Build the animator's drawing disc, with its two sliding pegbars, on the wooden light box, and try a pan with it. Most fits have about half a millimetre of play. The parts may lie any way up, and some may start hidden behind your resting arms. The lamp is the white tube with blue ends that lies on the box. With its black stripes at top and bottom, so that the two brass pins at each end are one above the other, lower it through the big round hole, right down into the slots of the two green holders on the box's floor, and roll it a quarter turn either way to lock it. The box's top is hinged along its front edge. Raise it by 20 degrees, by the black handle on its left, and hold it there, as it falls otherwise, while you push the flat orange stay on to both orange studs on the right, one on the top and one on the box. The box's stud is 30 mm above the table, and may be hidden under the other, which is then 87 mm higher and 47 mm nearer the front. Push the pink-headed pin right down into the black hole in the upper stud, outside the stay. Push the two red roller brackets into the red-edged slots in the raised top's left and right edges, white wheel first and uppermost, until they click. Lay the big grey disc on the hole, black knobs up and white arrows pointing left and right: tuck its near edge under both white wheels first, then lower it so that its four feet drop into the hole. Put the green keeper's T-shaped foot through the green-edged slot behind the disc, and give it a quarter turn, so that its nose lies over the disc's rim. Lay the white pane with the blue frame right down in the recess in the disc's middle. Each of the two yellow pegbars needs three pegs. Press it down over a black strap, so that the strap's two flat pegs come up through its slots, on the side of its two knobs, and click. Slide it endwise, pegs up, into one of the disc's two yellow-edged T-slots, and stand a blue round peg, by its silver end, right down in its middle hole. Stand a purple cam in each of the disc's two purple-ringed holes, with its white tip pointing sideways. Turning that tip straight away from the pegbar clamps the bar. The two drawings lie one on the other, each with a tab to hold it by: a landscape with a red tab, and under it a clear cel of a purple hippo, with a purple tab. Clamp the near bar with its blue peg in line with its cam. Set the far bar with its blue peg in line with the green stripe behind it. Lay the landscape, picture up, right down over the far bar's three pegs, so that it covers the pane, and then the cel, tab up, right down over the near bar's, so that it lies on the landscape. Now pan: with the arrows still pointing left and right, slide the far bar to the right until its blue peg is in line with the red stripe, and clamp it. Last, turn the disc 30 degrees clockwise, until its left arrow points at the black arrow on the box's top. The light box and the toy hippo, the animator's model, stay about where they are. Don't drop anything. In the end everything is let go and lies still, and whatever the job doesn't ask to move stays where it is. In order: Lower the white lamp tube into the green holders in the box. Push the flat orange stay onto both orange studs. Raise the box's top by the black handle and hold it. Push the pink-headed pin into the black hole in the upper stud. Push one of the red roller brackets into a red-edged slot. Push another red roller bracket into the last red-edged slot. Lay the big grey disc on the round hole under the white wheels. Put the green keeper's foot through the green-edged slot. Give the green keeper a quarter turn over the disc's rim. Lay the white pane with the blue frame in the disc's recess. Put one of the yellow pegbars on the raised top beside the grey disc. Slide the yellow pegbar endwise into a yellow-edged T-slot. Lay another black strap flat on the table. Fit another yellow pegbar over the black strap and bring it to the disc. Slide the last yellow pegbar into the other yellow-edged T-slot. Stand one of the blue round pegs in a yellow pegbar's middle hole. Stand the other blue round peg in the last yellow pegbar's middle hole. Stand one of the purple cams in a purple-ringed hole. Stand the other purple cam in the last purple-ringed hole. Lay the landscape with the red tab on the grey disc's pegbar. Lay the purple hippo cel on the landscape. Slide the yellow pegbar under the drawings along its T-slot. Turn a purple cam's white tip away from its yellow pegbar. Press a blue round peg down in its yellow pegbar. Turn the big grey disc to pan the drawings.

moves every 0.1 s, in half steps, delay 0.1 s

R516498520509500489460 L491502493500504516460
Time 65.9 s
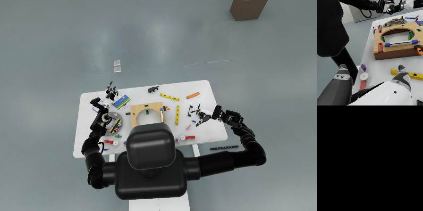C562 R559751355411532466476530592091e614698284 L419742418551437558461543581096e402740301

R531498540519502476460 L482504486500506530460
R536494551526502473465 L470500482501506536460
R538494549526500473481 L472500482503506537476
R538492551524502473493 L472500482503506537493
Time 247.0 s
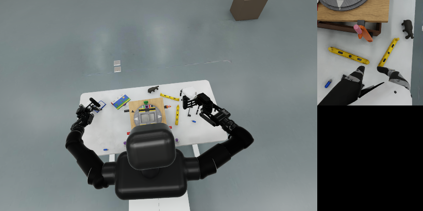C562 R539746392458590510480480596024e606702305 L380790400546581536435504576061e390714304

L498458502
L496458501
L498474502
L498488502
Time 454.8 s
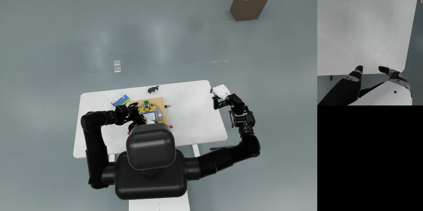C562 R593748399476594524480471594030e612700293 L487766341490590542566537435006e430669314

L499508506
L499506504
L498506504
L498504504
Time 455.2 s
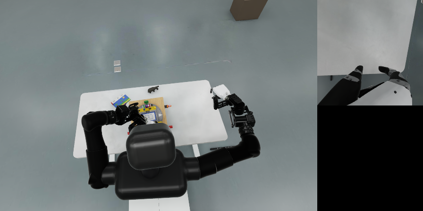C562 R593748399476594524480471594030e612700293 L487768341490590542566537435006e430670315

L500500500
hold
hold
hold
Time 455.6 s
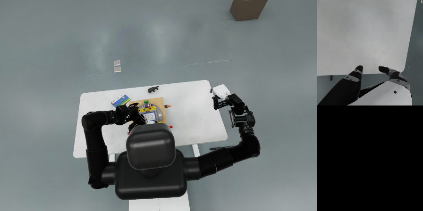C562 R593748399476594524480471594030e612700293 L487768341490590542566537435006e430669315

hold
L500502500501490496498
L500502500501480494498
L498502500501474492498
L498502500501474490498
L498504502501476490498
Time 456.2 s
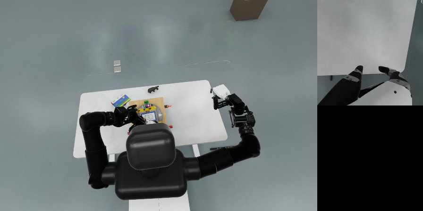C562 R593748399476594524480471594030e612700293 L488768341489591541576534445006e428669314

L496504501501476492498
L496504501501474492498
L496504501501474492498
L496504501501474492498
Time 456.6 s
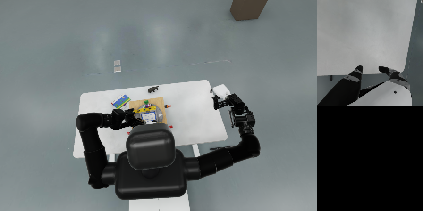C562 R593748399476594524480471594030e612700293 L488768341488591540587529460006e425668313

L496504501501474492498
L494504501501474492498
L494504501501474492498
L496504499501474492498
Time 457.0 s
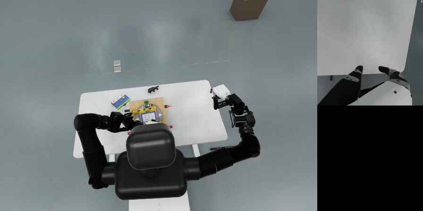C562 R593748399476594524480471594030e612700293 L489768342487591538595523477006e423669313

L496504499501474492498
L494504499501476492498e481516506
L494504499499476492498e481518508
L496504499499474492498
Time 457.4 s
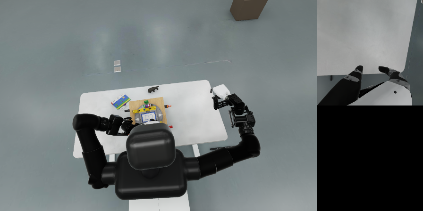C562 R593748399476594524480471594030e612700293 L489768342486592537598517495006e421671313

L496504499501474492498
L496504499501476494498
L496504499501476494498
L496504499501486496498
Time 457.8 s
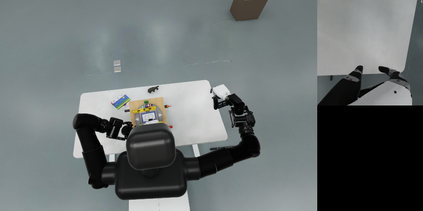C562 R593748399476594524480471594030e612700293 L489767342485592535599510514006e420673314

L496506499
L496504499
L496504499
L496504499
L496504499
L496504499
L496504499
L496504499498498502524
L496504499498498502524
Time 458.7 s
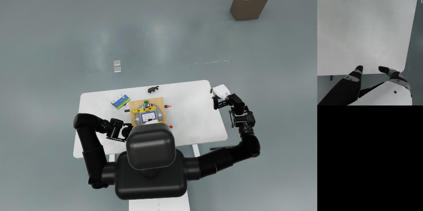C562 R593748399476594524480471594030e612700293 L489767342485593535598509517008e420674315

L496504501500500500514
L500502500500500500505
hold
hold
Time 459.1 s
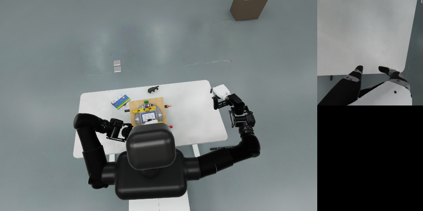C562 R593748399476594524480471594030e612700293 L488768342484593534598510518021e419674315

L503482494497504496500
L501468490493508491500
L501468494493506491500
L499476496491502495500
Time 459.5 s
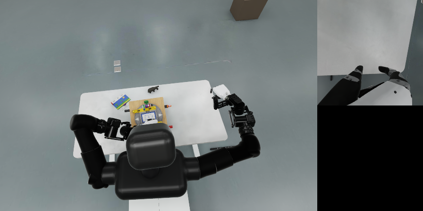C562 R593748399476594524480471594030e612700293 L489765340489594531599507514021e416672313

L501478496490502497500
L500476498493502495500
L502484500482500498500
L504492502471496502500
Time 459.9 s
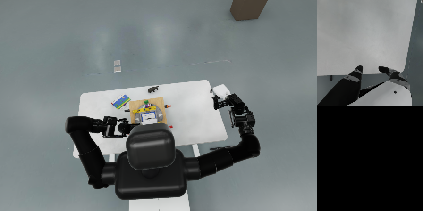C562 R593748399476594524480471594030e612700293 L489761339491597523599506511021e413670310

L505494507469496502500
L506496503467496504500e508516515
L503504506471496504500e510522517
L505510507476496501500
